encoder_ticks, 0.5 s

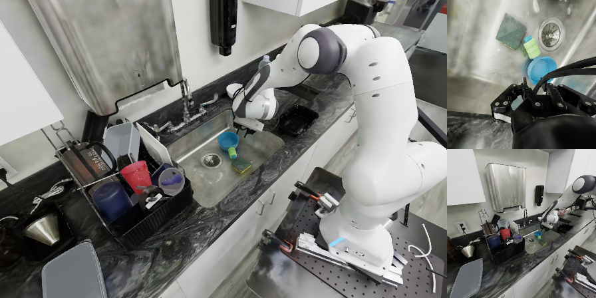R joints -33 44 8 -114 20 167 24, 578 -261 -35, 24 6 -97, 92 30 25, 41. Camera 123 495 782, 41 -54 -73, -80 -60 0
1677,2546,2138,751,2272,3951,2326,41

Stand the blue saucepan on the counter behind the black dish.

1714,2586,2103,802,2252,3918,2352,41
